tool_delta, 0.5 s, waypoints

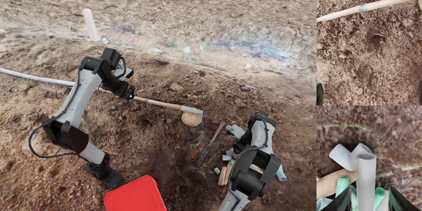R 393 799 423, -5 99 10, 80 -2 60, 40. L -162 584 598, 23 89 39, 86 0 -51, 98. Camera 1254, 0 75 66, 100 0 0

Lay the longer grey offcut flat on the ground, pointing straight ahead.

R494495545501496503501 L500500500
